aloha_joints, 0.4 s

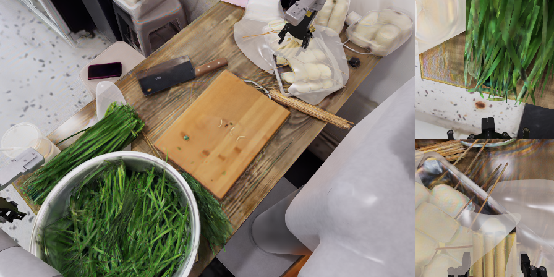R joints 56 72 -76 -76 16 -7 70, 377 -396 54, -2 37 -93, 100 5 0, 63. L joints -66 45 59 -37 22 -4 -69, 570 512 66, 28 4 -96, -95 -14 -29, 0. Camera 141 236 751, 27 -27 -92, -72 -69 0
[-1.154, 0.788, 1.023, -0.651, 0.378, -0.062, -1.201, 0.00, 0.977, 1.260, -1.324, -1.328, 0.288, -0.120, 1.224, 0.90]

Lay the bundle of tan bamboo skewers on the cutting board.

[-1.154, 0.788, 1.023, -0.651, 0.378, -0.062, -1.201, 0.00, 0.991, 1.376, -1.295, -1.448, 0.364, -0.100, 1.202, 0.82]
